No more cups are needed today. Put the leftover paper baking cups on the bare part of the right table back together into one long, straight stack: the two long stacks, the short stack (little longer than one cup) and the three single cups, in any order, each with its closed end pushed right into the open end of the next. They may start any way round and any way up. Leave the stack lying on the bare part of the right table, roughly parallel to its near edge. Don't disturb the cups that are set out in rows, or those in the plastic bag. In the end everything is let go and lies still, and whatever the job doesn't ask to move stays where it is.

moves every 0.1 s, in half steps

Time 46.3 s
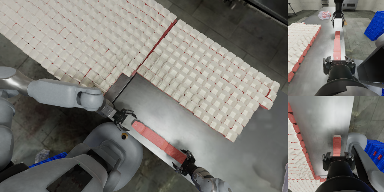C581 R542716202472594520443500418075e555586119 L485718242557573462445499417076e354653286

R501484498 L496482504
R500494500 L500492500
L502498496
hold
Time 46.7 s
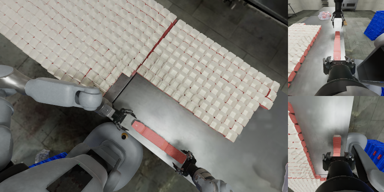C581 R542714202472594521443501418075e555586117 L484716243557573462445500417076e353651287

hold
hold
hold
hold
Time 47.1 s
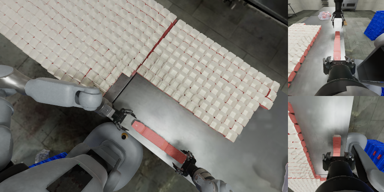C581 R542715202472594521443501418075e555586117 L484716243557573462445500417076e353651287

hold
hold
hold
hold
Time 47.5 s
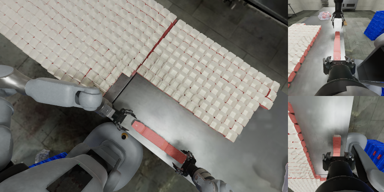C581 R542714202472594521443501418075e555586117 L484716242557573462445500417076e353651287

hold
hold
hold
hold
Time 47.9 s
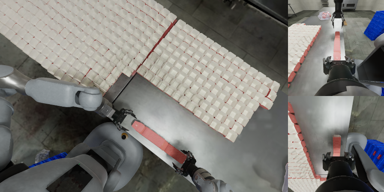C581 R542714202472594521443501418075e555586117 L484716242557573462445500417076e353651287

done
